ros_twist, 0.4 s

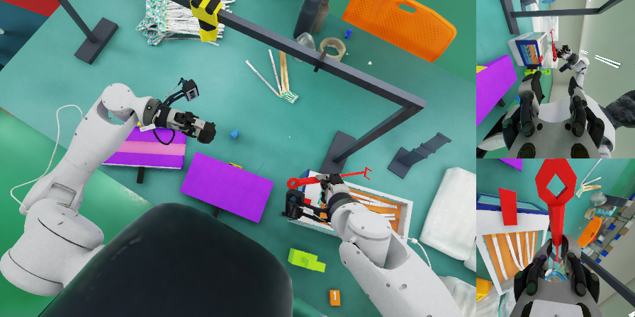R 421 -142 256, 50 34 -80, 66 44 60, 18. L 371 182 289, 26 -96 -6, 1 -6 100, 49. Camera 198 -7 982, 20 12 -97, 52 -85 0

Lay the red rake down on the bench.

right_twist: {linear: {x: 0.003, y: 0.121, z: 0.013}, angular: {x: 0.37, y: -0.30, z: 0.22}}
right_gripper: {position: 0.000}
left_twist: {linear: {x: 0.001, y: -0.001, z: -0.003}, angular: {x: 0.01, y: 0.01, z: 0.00}}
left_gripper: {position: 0.050}
